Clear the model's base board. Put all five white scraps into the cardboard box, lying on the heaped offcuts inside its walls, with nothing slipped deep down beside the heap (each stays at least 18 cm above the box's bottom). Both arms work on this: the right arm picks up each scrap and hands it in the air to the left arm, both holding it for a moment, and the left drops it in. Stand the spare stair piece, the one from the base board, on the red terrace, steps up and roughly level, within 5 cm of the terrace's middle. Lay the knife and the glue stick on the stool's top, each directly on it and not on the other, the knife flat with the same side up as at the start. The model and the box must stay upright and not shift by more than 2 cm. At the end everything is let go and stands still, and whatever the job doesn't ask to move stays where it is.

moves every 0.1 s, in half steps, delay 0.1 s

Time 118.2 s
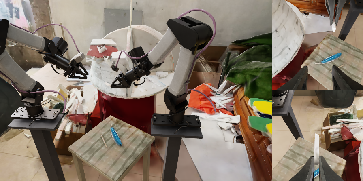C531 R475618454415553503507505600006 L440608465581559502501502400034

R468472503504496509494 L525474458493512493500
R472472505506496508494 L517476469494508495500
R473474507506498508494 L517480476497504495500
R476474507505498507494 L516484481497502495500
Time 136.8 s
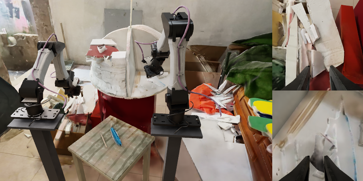C531 R521631503471583548584498554020 L391683545503575566600500496027

R469456449518472512490 L533412457512542499500
R467456450518472512490 L536416453512542499500
R466456448516472513490 L534416452510542498507
R466456448516472513490 L535418449510542498507
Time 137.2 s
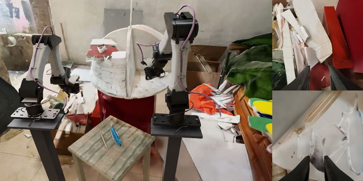C531 R520629494463580546577499563020 L395673536515574566598499478030

R464460445516470513490 L535420446510542498500
R461462444515470514490 L539422444510542498500
R460464443515470514490 L541426437508542497500
R458464444515470514490 L542430434505542497500
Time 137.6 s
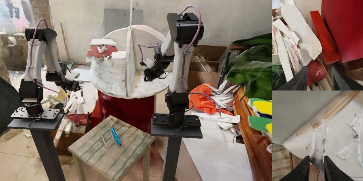C531 R517627486454577545570500572020 L400662528528571565592499461033

R457464442512470514490 L541434430505544497500
R457466442512470514490 L543436426502544496500
R458470439509470513490 L543442419502544496500
R467478452505478511490 L533460438499532496500
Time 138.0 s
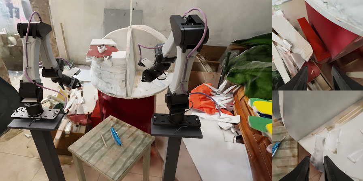C531 R514624478446573542560499580020 L406651520540568561583500445033

R465480454504478512490 L533464435499532496500
R461480451504476512490 L537462428497534495500
R457478442505474514490 L543452414497540495500
R466480455504478512490 L537460435499532496500
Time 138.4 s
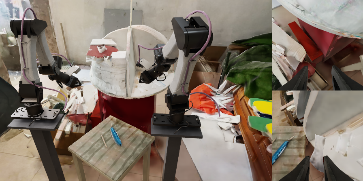C531 R510622473439570538552499585020 L409644513548567556576501434033

R463480458504480512490 L538462432498532494507
R457480457504478512490 L542468420494536495507
R449478448505474514490 L550458407494540495500
R463478460504480512490 L543466426495534493500
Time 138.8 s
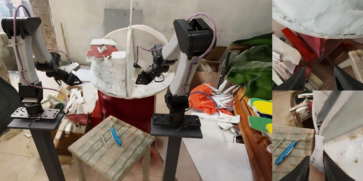C531 R505621468434567532544500590020 L414637506556565551566502425039

R462478463502480513490 L542468420495534493500
R456478462502480513490 L543472411491536494500
R446478455503476515490 L548460401493540493500
R459478465503482515490 L540468421494534492500
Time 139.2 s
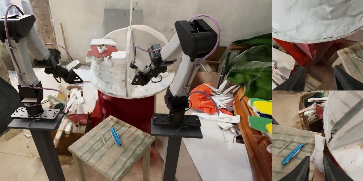C531 R500620464429565526535501594020 L419629499563564544555503417039

R458476471503484515490 L538472418491534491500
R452472473504482517490 L539474409490536492500
R440470466504478519490 L546458402491540491500
R454472476503484518490 L537462423494532492500
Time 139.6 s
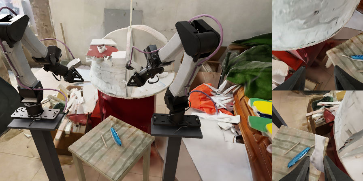C531 R494619460424562519526501597019 L424624490570563535543503410040

R452474477503484518490 L534464423494532492500
R447474476503482518490 L535458422493534490500
R435474470501478519490 L544444413496540491500
R430470473501480519490 L547436411496542488500
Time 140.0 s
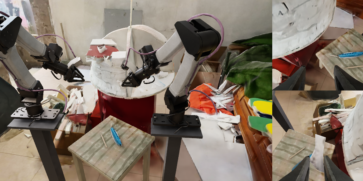C531 R487619457420559512517503598019 L429618481574562524530502404040

R427466480502482520490 L547440406495542489500
R425458487503484522490 L544446406492540489500
R442456497505488521490 L531460425491530491500
R450458501505492518490 L532468434491526491500
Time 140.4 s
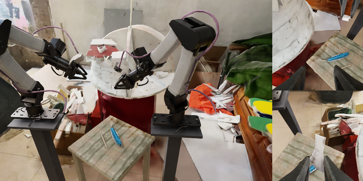C531 R479619454417556504509505600019 L437610471579560511512502401040

R456462504506494515490 L534472440493524493500
R457466501505494514490 L538472442494524492500
R461468503504496512490 L533470453494518492500
R466468504504498512490 L527472462494514492500
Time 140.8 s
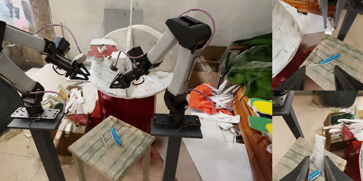C531 R474618453416554502506505600019 L442608464580559502501502400040

R472470505505500511490 L520476469494510492500
R475472506505500511490 L518482477494508492500
R476472507506500508490 L519486482497506492500
R477474509506500508490 L520490483497506492500
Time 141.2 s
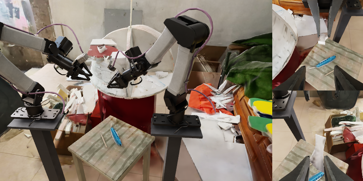C531 R472618453415553501505506600019 L445607461581559498497500400040

R475472510506500508490 L521494485497504495500
R477476509506500508490 L517500486497504495500
R479476508506500508490 L512504486
R482474505506502508490 L505506489
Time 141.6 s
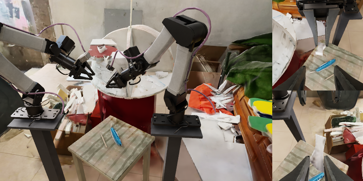C531 R470618454415553501504505600019 L448606461583556497495502400040

R485472506506502508490 L501510487
R486472508504502509490 L498510487494500502500
R486472508504500509490 L497512485494502502500
R486472508504500509490 L497510485494502502500
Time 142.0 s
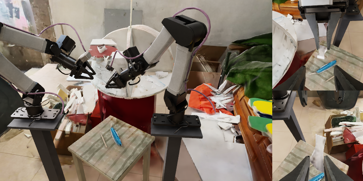C531 R470617454415553502505505600019 L449606461583556498496502400040

R489474505506500508490 L496508488
R492482503505500507490 L498504490
R497488500 L499502491
R497492500 L500500493
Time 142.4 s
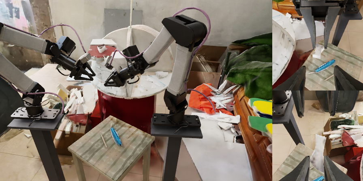C531 R468615455414550503505504600019 L448607460582557497496500400040

R499494498 L499498496
hold
hold
L500496500
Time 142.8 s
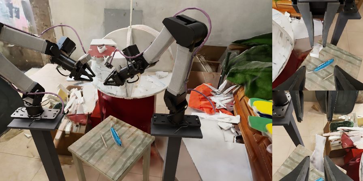C531 R468614455413549503505503600019 L448608459582557496495499400040

R502504499 L500496500
R502504499 L500496500
R502504499
R502504499
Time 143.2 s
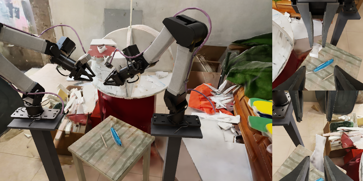C531 R468614455413549503505503600019 L448607459582557495495499400040

R502504499
R502504499
R502504499 L507500503497504500500
R502504499 L512502506497506500500
L519504509496510501500
